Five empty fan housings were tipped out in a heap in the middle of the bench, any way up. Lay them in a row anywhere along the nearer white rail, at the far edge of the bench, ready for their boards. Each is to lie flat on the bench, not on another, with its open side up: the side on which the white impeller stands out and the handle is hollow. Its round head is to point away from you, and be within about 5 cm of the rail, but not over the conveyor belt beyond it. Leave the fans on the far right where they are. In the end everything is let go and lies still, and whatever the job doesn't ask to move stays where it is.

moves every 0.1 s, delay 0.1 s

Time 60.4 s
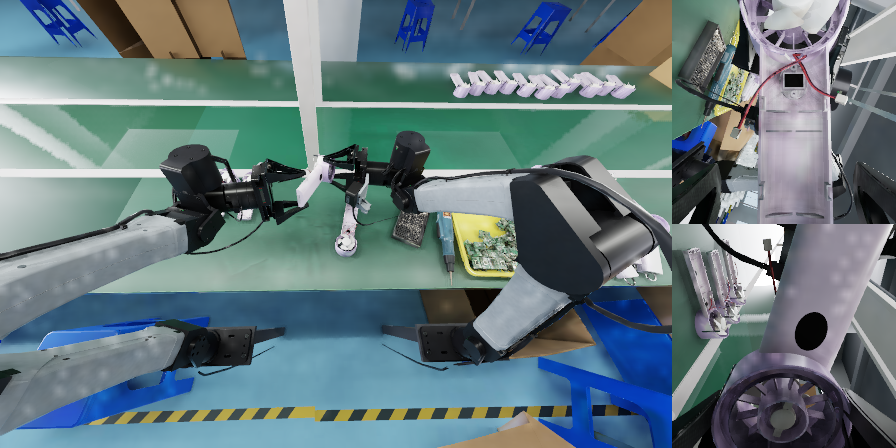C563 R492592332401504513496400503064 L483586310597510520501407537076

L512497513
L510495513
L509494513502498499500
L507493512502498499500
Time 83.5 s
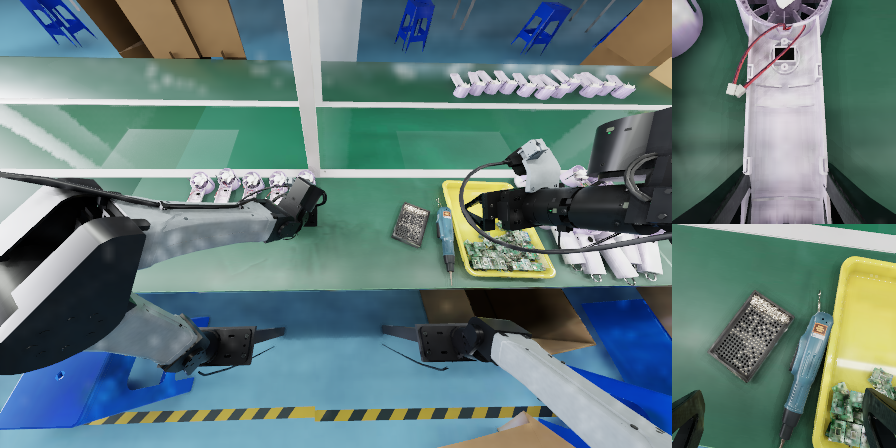C563 R579587300490582556598500518090 L474635326502578563600499499040

L496502501
L497502500
L498501499
L498501499
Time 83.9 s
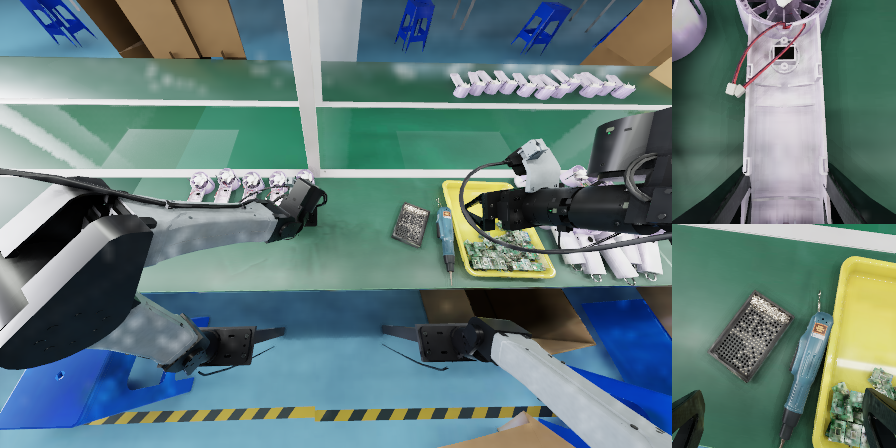C563 R579587300490582556598500518090 L474635327500577563600500500040

hold
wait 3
L499501499500500501520
L500501499500500501520
L500500499500500500512
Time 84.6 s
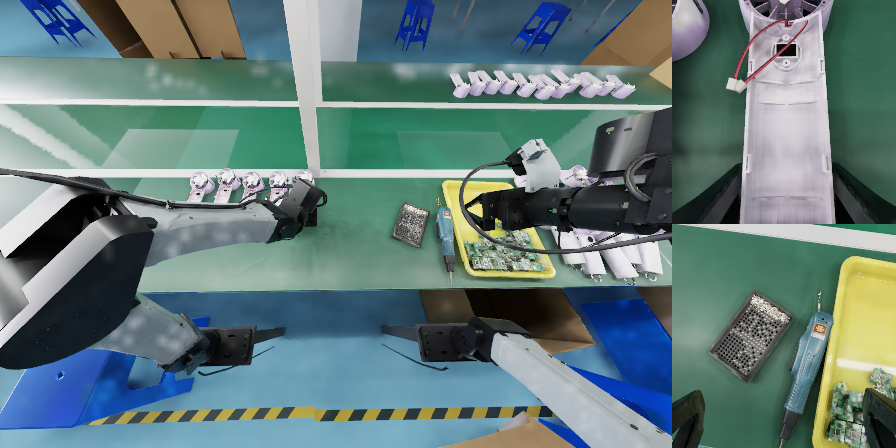C563 R579587300490582556598500518090 L473635327499577564600501500053

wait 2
L502499500
L502499500
L502499500
L502495499
L502491498
L502478493
L502464490
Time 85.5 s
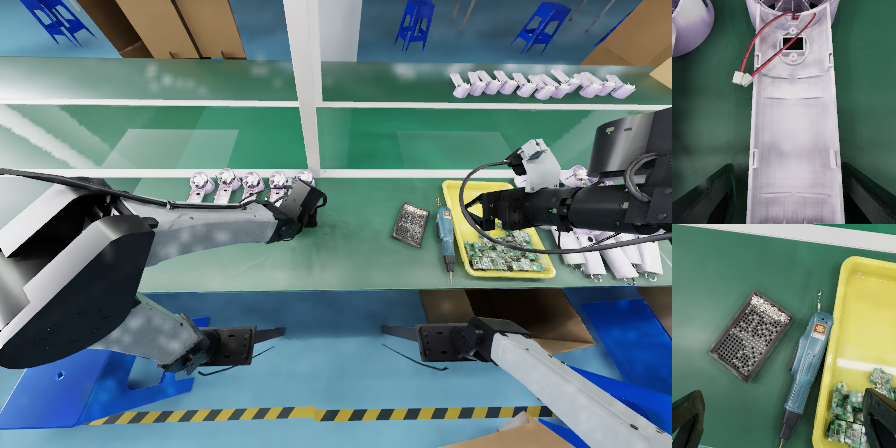C563 R579587300490582556598500518090 L473636326498578562600502501059

L503453489
L502448491502501498500
L492452494
L482458494499501499500
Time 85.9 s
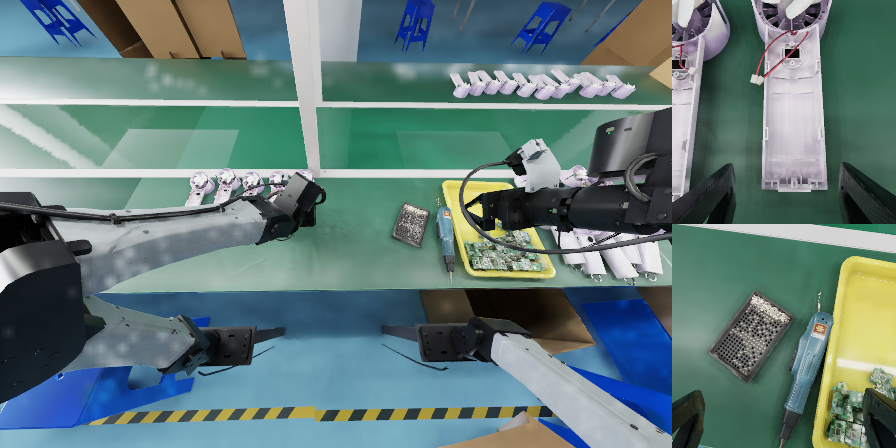C563 R579587300490582556598500518090 L472626322499578562600501500059

L467456493498502500500
L457451494497503499500
L453446493497505499500
L454444492496507499500
